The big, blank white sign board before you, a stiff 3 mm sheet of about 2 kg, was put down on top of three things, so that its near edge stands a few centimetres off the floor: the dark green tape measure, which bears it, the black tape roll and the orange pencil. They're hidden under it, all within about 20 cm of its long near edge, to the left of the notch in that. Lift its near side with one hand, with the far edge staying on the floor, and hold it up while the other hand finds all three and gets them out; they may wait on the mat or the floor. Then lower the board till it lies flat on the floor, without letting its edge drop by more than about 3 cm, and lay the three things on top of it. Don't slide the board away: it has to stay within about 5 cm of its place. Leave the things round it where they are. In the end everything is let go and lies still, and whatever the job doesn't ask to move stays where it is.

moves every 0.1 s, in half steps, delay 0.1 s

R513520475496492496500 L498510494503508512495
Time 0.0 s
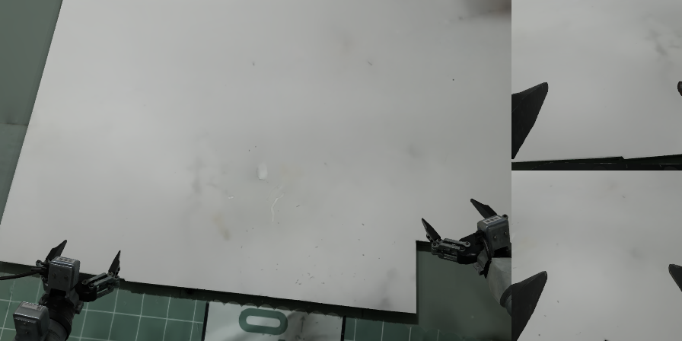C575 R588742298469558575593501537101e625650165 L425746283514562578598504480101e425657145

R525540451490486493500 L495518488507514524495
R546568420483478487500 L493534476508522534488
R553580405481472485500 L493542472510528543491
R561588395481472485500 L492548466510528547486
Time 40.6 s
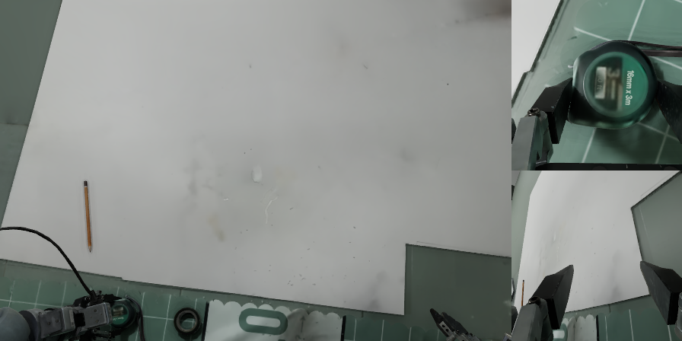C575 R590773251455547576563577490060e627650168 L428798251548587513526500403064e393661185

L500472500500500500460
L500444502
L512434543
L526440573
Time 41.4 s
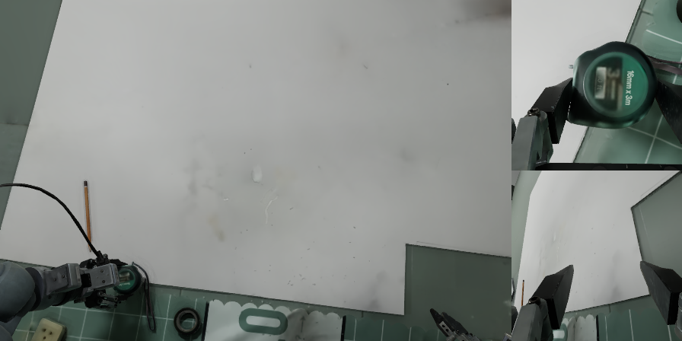C575 R590773251455547576563577490060e627650168 L435786275548587512525499403064e394666194

L531496632
L531496632
L528504618
L525514603
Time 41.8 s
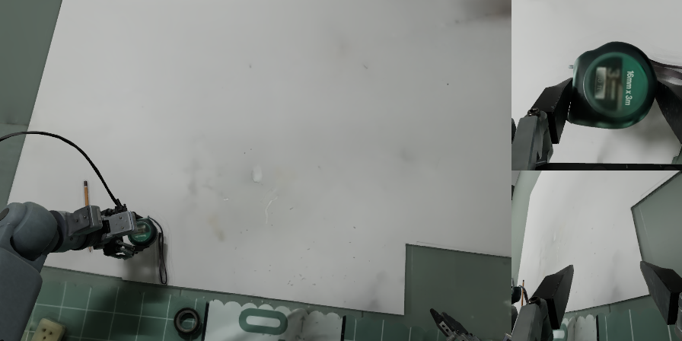C575 R590773251455547576563577490060e627650168 L442786300548587513525500403064e401677210

L515534567
L508548540
L499550514
L498540506
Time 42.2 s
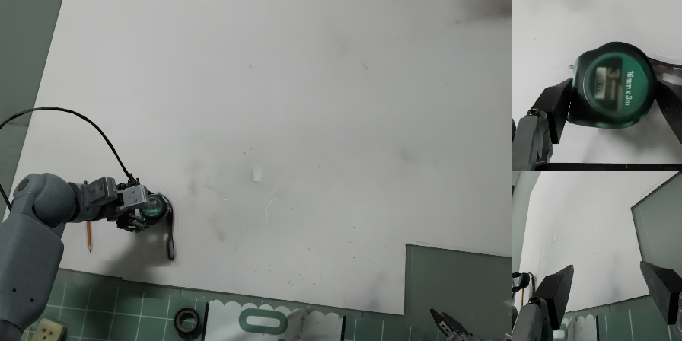C575 R590773251455547576563577490060e627650168 L445795309548587513525500403064e408683221

L496522504
L498506502
L500498504
L502498504
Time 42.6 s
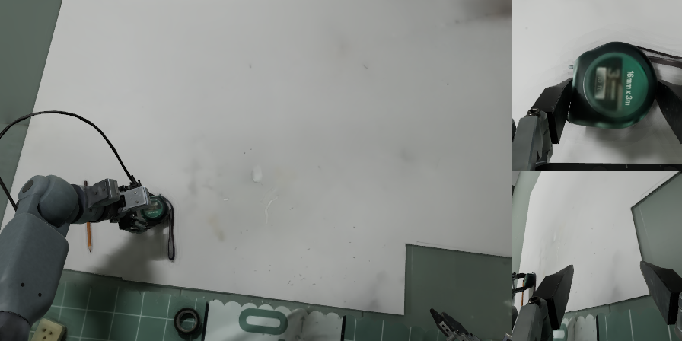C575 R590773251455547576563577490060e627650168 L444798309548587512526500403064e409684223

L502498504
L502498504
L502498504
L502498504
hold
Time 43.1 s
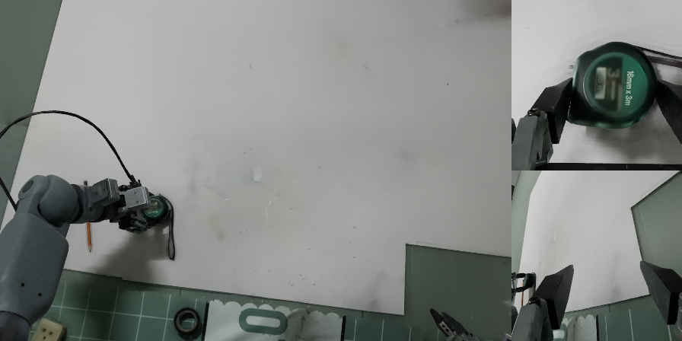C575 R590773251455547576563577490060e627650168 L444797309548587513526500403064e409684223

hold
hold
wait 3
L500498500500500500530
L500496500500500500530
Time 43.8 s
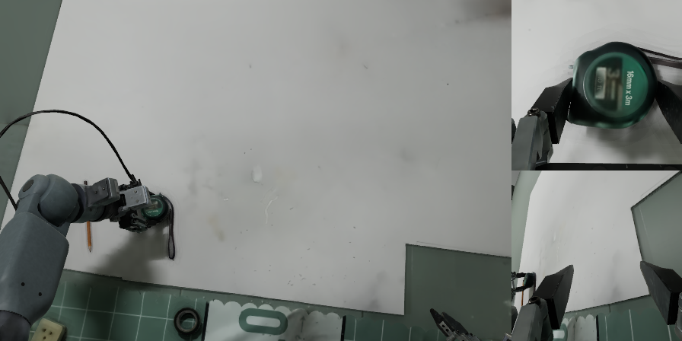C575 R590773251455547576563577490060e627650168 L444797310548587513526500403074e408683222

L490468495500500500526
L479438489498500500510
L484434455
L502444420
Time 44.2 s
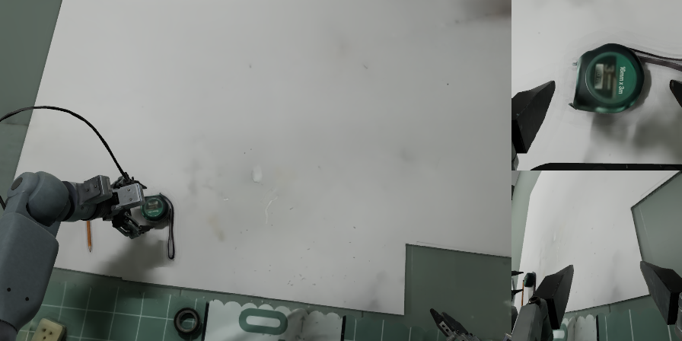C575 R590773251455547576563577490060e627650168 L441787307548587513526500404092e404679216

L522474379
L533490368
L539500356
L535500356
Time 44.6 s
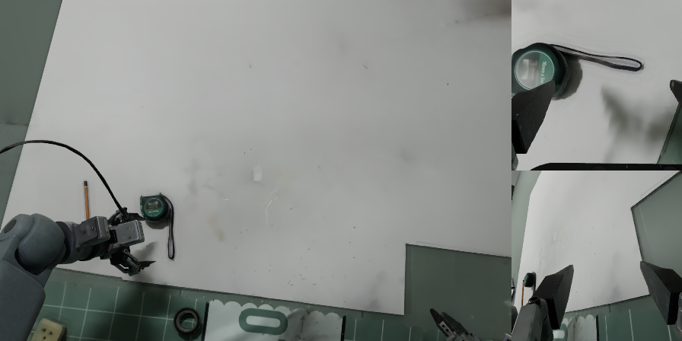C575 R590773251455547576563577490060e627650168 L446784282548587513526501403092e396670197

L533500360
L533500362e490446421
L528500379e495454436
L523500397
